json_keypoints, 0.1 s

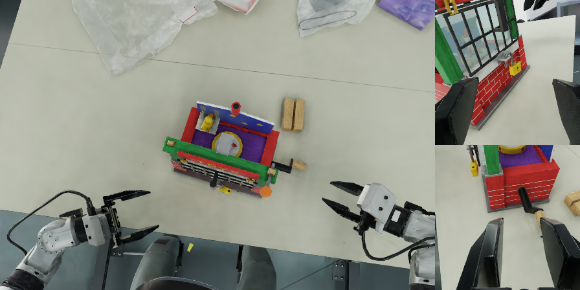R 261 -211 131, 31 84 -44, 94 -33 4, 29. L 171 120 118, 43 -90 -3, -88 -42 -23, 60. Camera 141 -16 837, 24 4 -97, 17 -98 0
{"right": {"points": [223.6, -312.1, 184.5, 237.3, -203.0, 130.5, 283.9, -219.1, 132.3]}, "left": {"points": [119.0, 227.9, 121.2, 135.9, 103.3, 108.2, 206.3, 136.5, 126.9]}}

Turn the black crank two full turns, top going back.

{"right": {"points": [199.8, -321.9, 202.2, 224.3, -206.0, 171.1, 269.7, -225.8, 172.7]}, "left": {"points": [119.1, 227.9, 121.3, 136.1, 103.3, 108.2, 206.2, 136.4, 126.9]}}
